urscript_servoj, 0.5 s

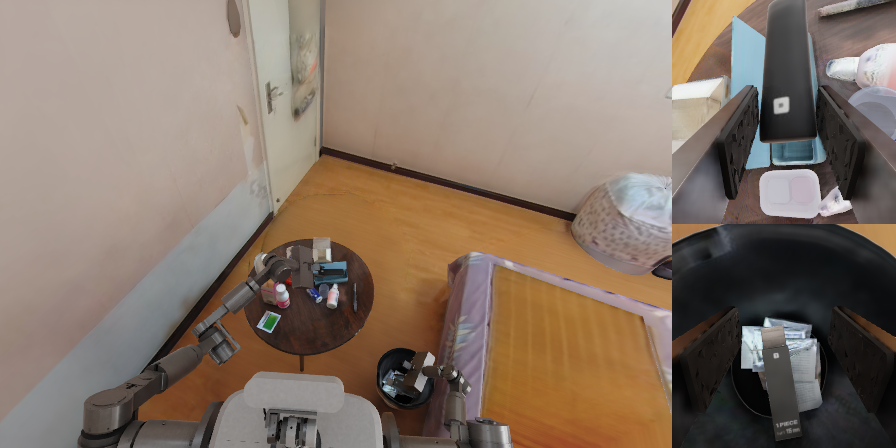R joints 110 -74 -81 -45 48 64 -95, 456 -379 299, 29 44 -85, 88 -48 5, 51. L joints -134 -100 133 -66 -30 62 46, 714 11 682, 40 -55 -73, -91 -13 -40, 31. Camera -114 -56 1858, 69 1 -72, 5 -100 3
servoj([1.9128, -1.2837, -1.4145, -0.7932, 0.8379, 1.1208, -1.6625]) # right
rq_move(117) # right
servoj([-2.3407, -1.7439, 2.3266, -1.1472, -0.5309, 1.0775, 0.7968]) # left
rq_move(170) # left

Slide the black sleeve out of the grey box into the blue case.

servoj([-2.3921, -1.7654, 2.2995, -0.9537, -0.5903, 1.0360, 0.8493]) # left
rq_move(187) # left
